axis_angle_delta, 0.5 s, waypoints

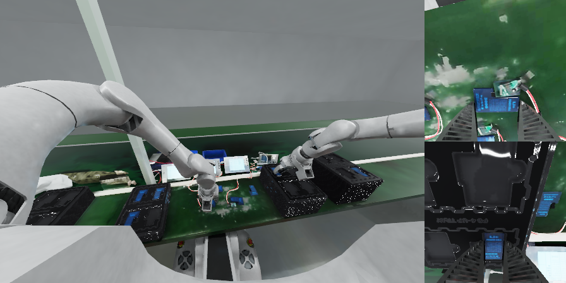R 305 -383 140, 47 6 -88, -12 99 0, 30. L 203 40 18, 33 -1 -95, 3 100 0, 71. Base. Camera -240 25 654, 88 -1 -48, -1 -100 0

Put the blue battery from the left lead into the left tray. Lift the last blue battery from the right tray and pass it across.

right position: -0.5 2.0 2.5; rotation: 0.08 -0.06 1.00 2.0; gripper: 2.4
left position: -0.8 1.5 3.2; rotation: 0.07 0.06 1.00 5.8; gripper: 6.5
base: 0.0 0.0 0.0
